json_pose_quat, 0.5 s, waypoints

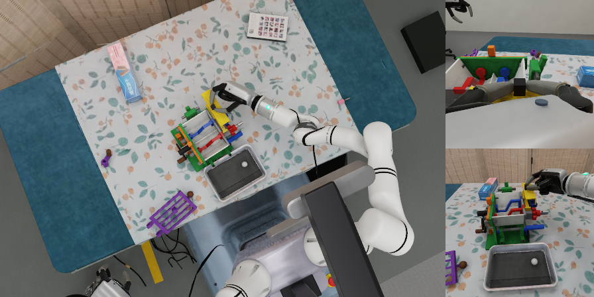R 508 -16 161, -11 97 -20, 99 12 0, 13, tips -11 78 128, -9 116 134, -17 87 81, -34 86 77, -53 91 74. L 179 479 152, 58 -18 -79, 74 52 43, 49, tips -5 60 135, -4 130 143, 7 85 85, 25 87 81, 44 93 78. Camera 255 77 1385, 10 -5 -99, -44 -90 0
{"right": {"position": [0.508, -0.016, 0.161], "rotation": [0.473, -0.516, -0.578, -0.419], "gripper": 0.013, "thumb": [-0.011, 0.078, 0.128], "index": [-0.009, 0.116, 0.134], "middle": [-0.017, 0.087, 0.081], "ring": [-0.034, 0.086, 0.077], "little": [-0.053, 0.091, 0.074]}, "left": {"position": [0.179, 0.479, 0.152], "rotation": [0.313, 0.484, 0.814, 0.076], "gripper": 0.049, "thumb": [-0.005, 0.060, 0.135], "index": [-0.004, 0.130, 0.143], "middle": [0.007, 0.085, 0.085], "ring": [0.025, 0.087, 0.081], "little": [0.044, 0.093, 0.078]}}

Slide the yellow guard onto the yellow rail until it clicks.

{"right": {"position": [0.496, -0.020, 0.161], "rotation": [0.473, -0.517, -0.576, -0.422], "gripper": 0.000, "middle": [-0.017, 0.087, 0.082]}, "left": {"position": [0.180, 0.479, 0.153], "rotation": [0.313, 0.484, 0.813, 0.076], "gripper": 0.053, "thumb": [-0.005, 0.061, 0.135]}}
